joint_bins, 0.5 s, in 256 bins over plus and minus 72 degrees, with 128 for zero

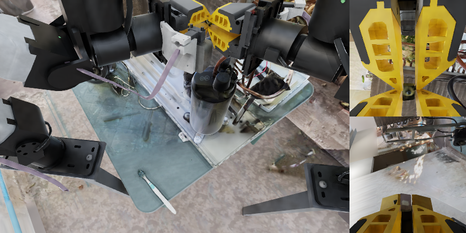R joints 53 70 20 38 -3 104, 212 -8 473, 55 81 -20, -32 -2 -95, 10. L joints -52 70 19 40 4 76, 220 15 471, 56 -81 -19, -31 1 -95, 11. Camera -89 7 722, 44 12 -89, 13 -99 -7

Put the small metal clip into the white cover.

128 128 128 127 128 129 19 128 128 128 128 129 128 59
